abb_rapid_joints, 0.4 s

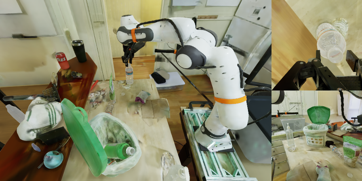R joints -26 33 -22 -74 12 105 -17, 540 -470 193, -1 0 -100, 50 86 0, 52. Camera 455 408 727, 2 -73 -68, -100 -3 0
MoveAbsJ [-25.5,33.2,-21.7,-73.6,11.8,105.0,-17.2], vmax, fine, tool0;
g_MoveTo 52.4;

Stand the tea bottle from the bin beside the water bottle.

MoveAbsJ [-25.0,32.2,-21.9,-74.8,11.6,104.9,-16.8], vmax, fine, tool0;
g_MoveTo 52.5;
